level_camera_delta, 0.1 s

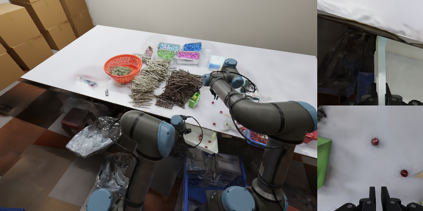R 425 841 781, 1 100 0, 93 0 -36, 12. L 186 1056 596, 30 92 24, 95 -28 -12, 11. Camera 987, -1 76 64, 100 2 0

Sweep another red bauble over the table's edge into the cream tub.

R501504503500500500501 L500500500500500500489
